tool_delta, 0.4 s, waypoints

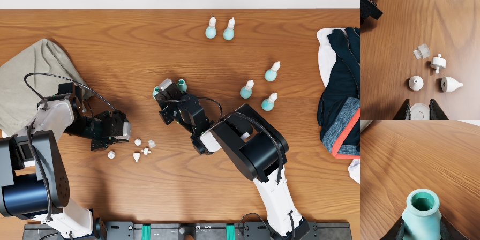R -58 879 392, -63 35 69, 74 0 67, 26. L -153 843 240, 68 74 -2, -1 -2 -100, 18. Camera 908, 1 94 33, 100 -1 0

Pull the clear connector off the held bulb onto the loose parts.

R502497509494503503490 L481518512500497501486
